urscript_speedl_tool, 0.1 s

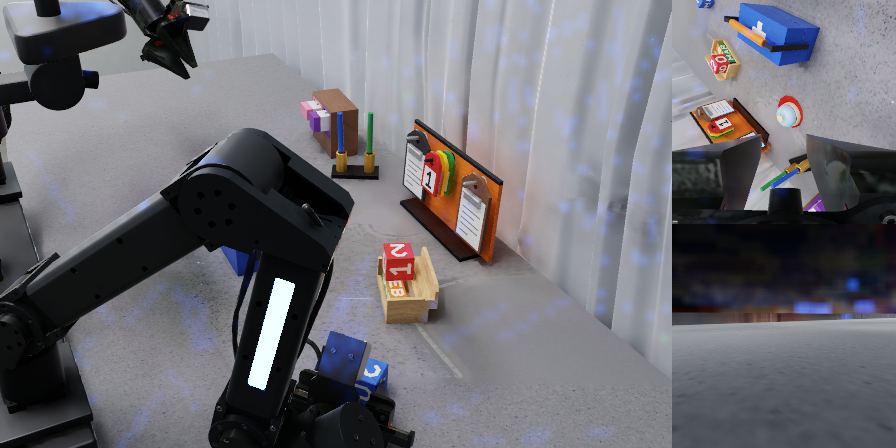R 35 588 585, 41 24 88, -91 -1 42, 40. L -252 375 1110, 58 70 -42, -50 71 49, 35. Camera 611, 0 53 85, 100 0 0

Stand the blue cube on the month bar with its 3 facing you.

speedl(in_tool([0.000, 0.000, 0.000, 0.00, 0.04, 0.04]), a=5) # right
rq_move(162) # right
speedl(in_tool([0.000, 0.000, 0.000, 0.00, 0.00, 0.00]), a=5) # left
rq_move(146) # left
